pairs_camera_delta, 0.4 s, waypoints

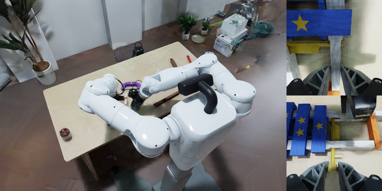R -70 76 1283, -49 53 69, 2 -79 62, 14. L -194 58 1331, -1 49 87, -100 0 -1, 14. Camera 1099, 0 -62 -78

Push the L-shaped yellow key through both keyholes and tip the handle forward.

R: position x=-10 y=-1 z=+0 rotation rx=+0.1 ry=+0.0 rz=+0.0 grip=-5 | L: position x=+0 y=+0 z=+0 rotation rx=+0.0 ry=+0.0 rz=+0.0 grip=-14
